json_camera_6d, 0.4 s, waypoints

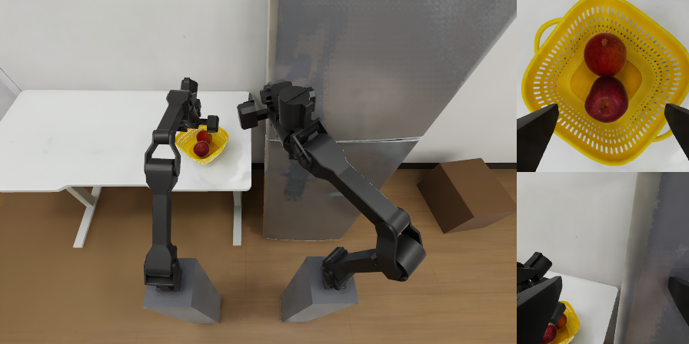R 25 -201 669, -28 -72 63, 96 -27 12, 86. L -243 -165 1050, -1 25 97, 100 5 0, 86. Camera 964, 3 -54 -84
{"right": {"position": [0.025, -0.201, 0.669], "rotation": [-0.080, -0.639, -0.765, 0.956, -0.267, 0.123], "gripper": 0.086}, "left": {"position": [-0.243, -0.165, 1.050], "rotation": [0.047, -0.968, 0.246, 0.999, 0.047, -0.003], "gripper": 0.086}}

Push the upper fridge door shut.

{"right": {"position": [0.023, -0.207, 0.674], "rotation": [-0.083, -0.645, -0.760, 0.958, -0.260, 0.116], "gripper": 0.086}, "left": {"position": [-0.243, -0.165, 1.050], "rotation": [0.046, -0.968, 0.246, 0.999, 0.047, -0.003], "gripper": 0.086}}
